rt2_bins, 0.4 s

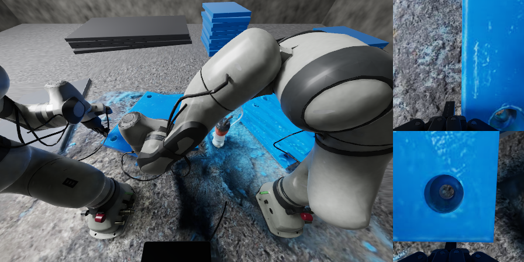R 143 206 87, -1 0 -100, -31 -95 0, 0. L 325 539 87, 0 -1 -100, -31 -95 1, 0. Camera -106 2 721, 59 0 -81, 0 -100 0

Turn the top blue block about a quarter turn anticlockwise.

0 120 126 127 128 128 128 255 129 128 128 129 128 128 254
